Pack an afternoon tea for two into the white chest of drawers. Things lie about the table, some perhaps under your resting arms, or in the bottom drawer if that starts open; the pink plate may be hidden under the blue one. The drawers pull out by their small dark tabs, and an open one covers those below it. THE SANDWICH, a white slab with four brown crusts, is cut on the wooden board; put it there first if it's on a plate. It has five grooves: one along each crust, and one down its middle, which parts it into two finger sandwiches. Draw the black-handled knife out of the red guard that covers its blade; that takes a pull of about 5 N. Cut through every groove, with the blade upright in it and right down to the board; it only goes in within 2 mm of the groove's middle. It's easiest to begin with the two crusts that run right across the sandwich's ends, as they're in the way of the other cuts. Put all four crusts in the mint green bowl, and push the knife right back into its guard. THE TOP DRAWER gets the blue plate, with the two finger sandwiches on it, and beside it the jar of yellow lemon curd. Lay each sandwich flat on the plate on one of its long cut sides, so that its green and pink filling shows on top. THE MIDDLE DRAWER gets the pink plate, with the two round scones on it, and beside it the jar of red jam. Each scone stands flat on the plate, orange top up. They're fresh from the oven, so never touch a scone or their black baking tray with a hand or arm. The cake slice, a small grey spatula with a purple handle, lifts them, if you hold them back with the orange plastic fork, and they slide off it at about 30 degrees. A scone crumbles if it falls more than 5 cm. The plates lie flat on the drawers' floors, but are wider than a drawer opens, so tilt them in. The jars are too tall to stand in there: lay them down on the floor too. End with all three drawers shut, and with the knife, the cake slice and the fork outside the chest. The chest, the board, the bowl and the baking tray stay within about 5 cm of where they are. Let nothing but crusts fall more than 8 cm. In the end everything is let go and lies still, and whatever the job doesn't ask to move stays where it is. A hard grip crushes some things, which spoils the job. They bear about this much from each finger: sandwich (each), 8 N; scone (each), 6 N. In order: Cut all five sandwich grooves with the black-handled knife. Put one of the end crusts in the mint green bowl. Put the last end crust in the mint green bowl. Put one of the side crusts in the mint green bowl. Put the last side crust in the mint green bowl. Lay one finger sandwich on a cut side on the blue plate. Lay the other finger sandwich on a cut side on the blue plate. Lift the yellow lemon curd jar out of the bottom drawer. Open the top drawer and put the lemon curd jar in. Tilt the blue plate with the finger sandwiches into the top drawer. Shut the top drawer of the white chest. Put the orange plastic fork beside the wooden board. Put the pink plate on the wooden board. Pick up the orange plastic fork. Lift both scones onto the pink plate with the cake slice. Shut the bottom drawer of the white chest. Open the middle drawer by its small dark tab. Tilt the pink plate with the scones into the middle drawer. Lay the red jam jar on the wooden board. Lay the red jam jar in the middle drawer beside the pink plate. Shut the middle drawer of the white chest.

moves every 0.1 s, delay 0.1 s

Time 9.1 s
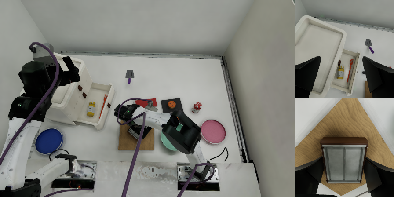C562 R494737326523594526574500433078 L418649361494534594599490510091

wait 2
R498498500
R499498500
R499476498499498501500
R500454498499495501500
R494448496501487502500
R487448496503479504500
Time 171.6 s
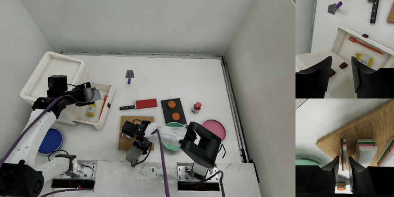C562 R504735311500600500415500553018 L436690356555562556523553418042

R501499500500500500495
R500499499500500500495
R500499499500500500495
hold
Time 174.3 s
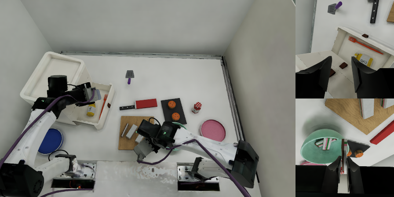C562 R521709312493596526440475576009 L436690356555562556523553418042

R522500511516528516500
R521505511516527517500
R520508511516527517500
R517510512515525518500
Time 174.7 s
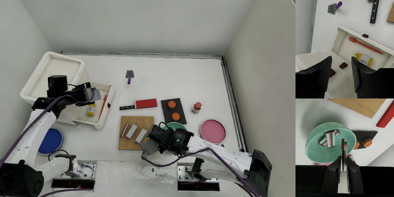C562 R529710312491592537458462583009 L436690356555562556523553418042

R513512513515524519500
R509516510511518514500
R504516508508513509500
R500514507505508505500
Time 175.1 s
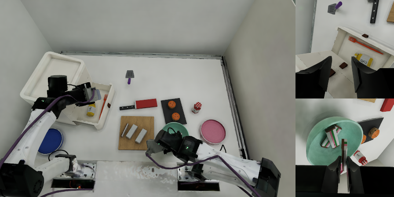C562 R537716312489586549481449584009 L436690356555562556523553418042

R499512507504506503500
R499511506503504503500
R499510506503504502500
R499509506503504502500
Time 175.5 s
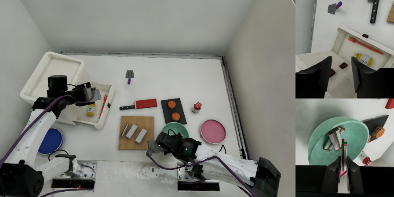C562 R538720312490586550483449584009 L436690356555562556523553418042

R499508505503504502500
R499508505503504501500
R500508505503503501500
R499505505503503502500
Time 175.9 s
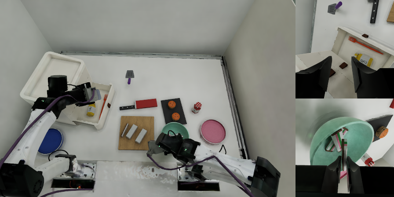C562 R540723311491586550483449585009 L436690356555562556523553418042

R497503505503503502500
R496500506503503503500
R496499506503503503500
R496499506503503503500
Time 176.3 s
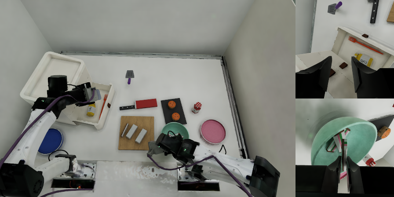C562 R540725311492587549483450585009 L436690356555562556523553418042

R496499506503503503500
R497499506503503502500
R499500504502502501500
R500500502
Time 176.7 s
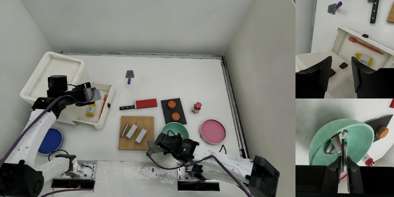C562 R539724312491585551485448584009 L436690356555562556523553418042

hold
hold
hold
hold
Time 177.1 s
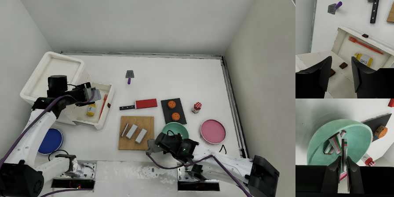C562 R539724313491585552487447584009 L436690356555562556523553418042

R501501500500500500524 L493493489496496498500
R501501500500500500524 L487485477492491496500
R500500500500500500519 L482480469489488494500
R500499500 L482476467490483491500
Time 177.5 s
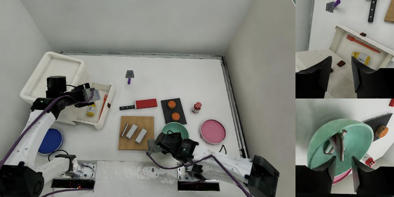C562 R539724313492585552486447584032 L434689353554564555526550417042

R499499500 L484480468490479490500
L489488465489475488500
L489491464488473487500
L486490465488471487500
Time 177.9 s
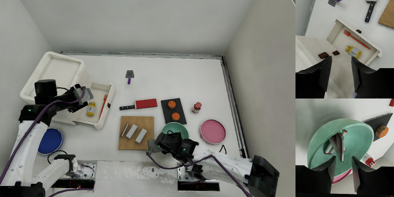C562 R539725313492585552486447584033 L430682344550562561544543421042

L485490465487471487500
R501485496498497498500 L484492469487473488500
R503471492496495496500 L482491473488475490500
R504465491495494495500 L483489480492480492500
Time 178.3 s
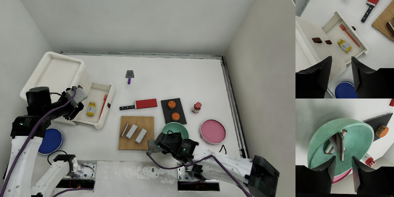C562 R540724313492585552486448584033 L428678335543561566565530430042

R489466495492489494500 L482487482493481493500
R478477496488483491500 L482486482493481492500
R475488496487482490500 L484487484494484493500
R469489498486479490500 L481486486492483492500
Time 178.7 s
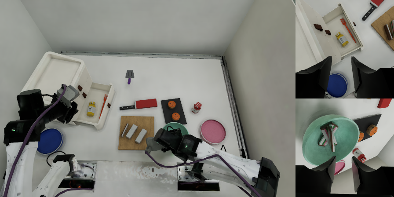C562 R536713314491587549480450584033 L423675330536562570578521441042

R467488497485477490500 L479487486490482490500
R460483499484476492500 L474484489492480489500
R456484501483475492500 L471485491494480488500
R461490499483476492495 L469500494495483489500
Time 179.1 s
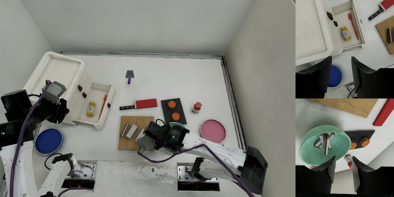C562 R525709316491592538461462584033 L415670328525564573590513458042

R465494498484478493495 L468511496496485490500
R472496496485481494500 L474517498497489492500
R473497496486481495500 L479528501498494495500
R472498497485481495500 L481535504500497498500
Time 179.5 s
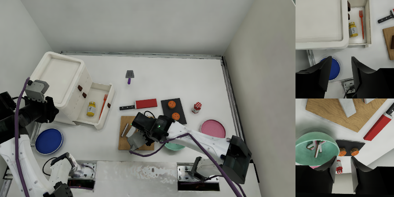C562 R513706319491596527446472579028 L404672326515565575597503477042

R472499497486482496500 L480536506502498501500
R472501496485482496500 L481536506502498501500
R474503493485482497500 L484536506501499500500
R475503492484482497500 L488538505500500498500
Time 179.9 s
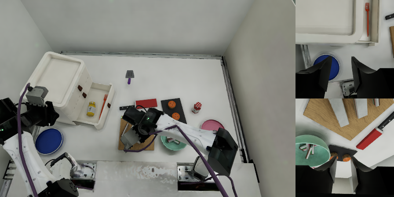C562 R504706321491598518434481573028 L398686326514568572598498483042

R480503492486484498500 L491531505
R475505492484481498500 L493519505
R469507492481478498500 L495508505502502501500
R460511493479476499495 L496496505504502503500
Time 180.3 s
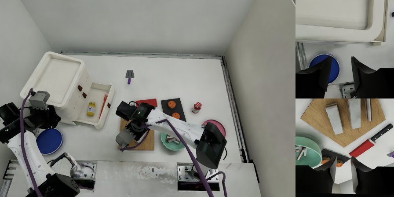C562 R496707322491599509425488565028 L396695327514569571599495484042

R457515493478475500495 L498491504505502504500
R462518491479476501495 L499491503505502503500
R467515490480478502500 L500492502504502503500
R472512490483482503500 L500494502503502502500
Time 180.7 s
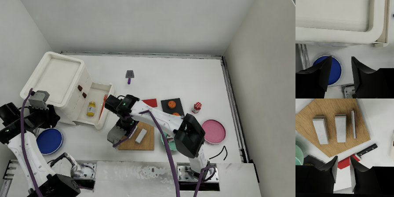C562 R483711325491600496415494552023 L395694327513568573599498484042

R483506488486486503500 L499496502502502501500
R490509487487490501500 L499496502502502501500
R495510486489492500500 L499496502
R494512487489494500500 L499497502
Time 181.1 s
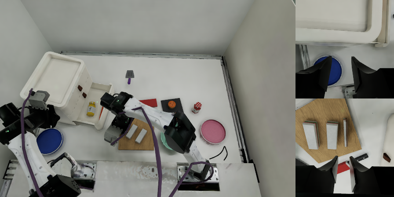C562 R476715326490599487409496540023 L395694327513567573599499483042

R495513488490495500500 L499497501
R495511488491496500500 L499498501
R494509490491496501500 L499498501
R493508490492496502500 L500498501
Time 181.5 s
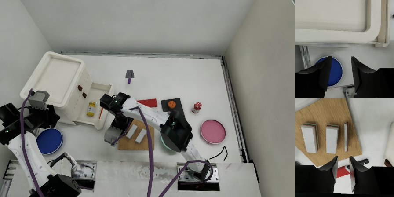C562 R475719326493598484408499538023 L395693328514566574598499482042

R491508491492496502500 L499498501
R492507491492497502500 L499498501
R493505491493497502500
R494503490493497503500
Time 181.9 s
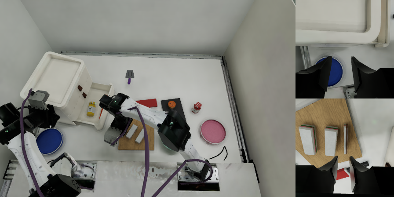C562 R474722326493598482407501537023 L395693328514566574598500482042

R495500490493497503500
R495500490493497503500
R496500489493498502500
R497500490493498502500
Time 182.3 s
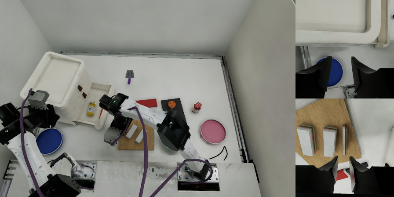C562 R474722326493598482407500537023 L395693328514566574598500482042

R497500491494498502500
R498500493495498501500
R500500495497499500500
R502500497
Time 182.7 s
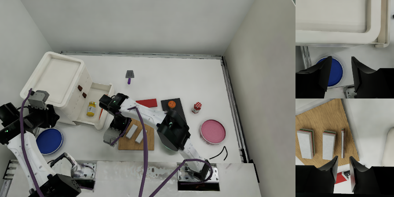C562 R472722324490597478406499535023 L395693328514566574598500482042

R503500498
R503500499
R503500500
hold
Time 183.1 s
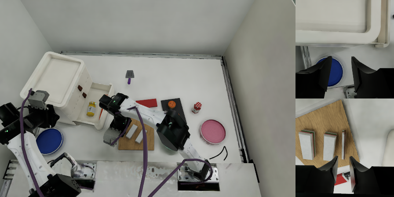C562 R472722323491597476406500535023 L395693328514566574598500482042

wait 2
R500509503
R499517505501502500500
R498520505
R500522504
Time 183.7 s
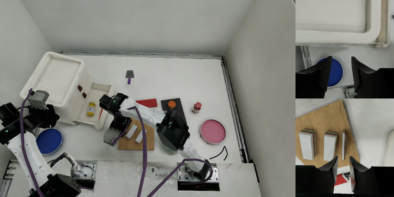C562 R473723324491597476406500535023 L395693328514566574598500482042

R501521503
R501519503
R500517504
R499514504
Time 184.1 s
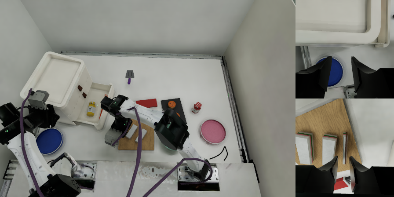C562 R473728324492597476406501535023 L395693328514566574598500482042

R499515503
R500516503
R500516503
R500515503
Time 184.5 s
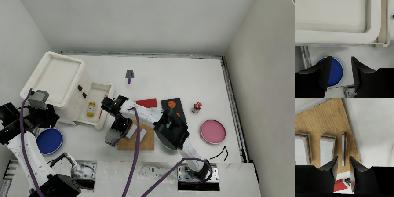C562 R473730324491597476407500536023 L395693328514566574598500482042

R500514504
R500512503
R501510502
R501509501
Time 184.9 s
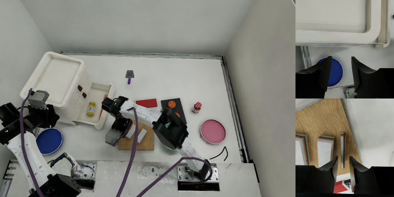C562 R473732325491597476407500536023 L395693328514566574598500482042

R501508501
R501507501
R501507501
R501507501
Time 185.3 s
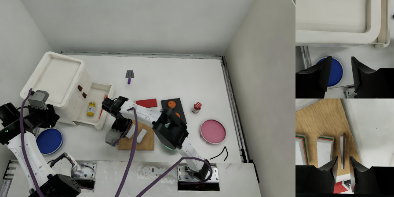C562 R473732325490597476407500536023 L395693328514566574598500482042

R500505501
R500502501
hold
hold
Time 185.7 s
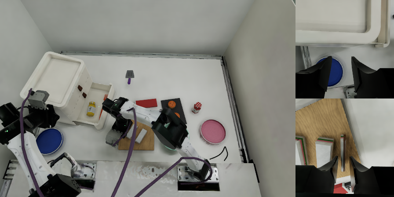C562 R473734325490597476407500536023 L395693328514566574598500482042

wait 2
R501499501500499499495
R501499501500499499495
R501499500500500499495
R501499500500500499495
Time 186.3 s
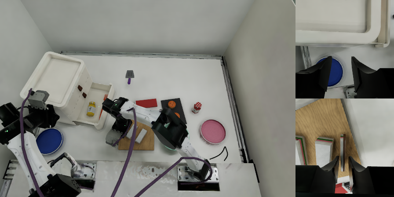C562 R473734325491597477407500536018 L395693328514566574598500482042

R500499500500500500495
R500499500499500500495
R500499500499500500495
R500499500499500500495
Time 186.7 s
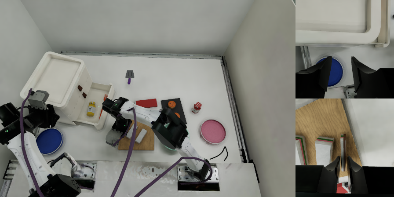C562 R473734325491597477407500536011 L395693328514566574598500482042

R499498500
R499498500
R498498500
R498498500
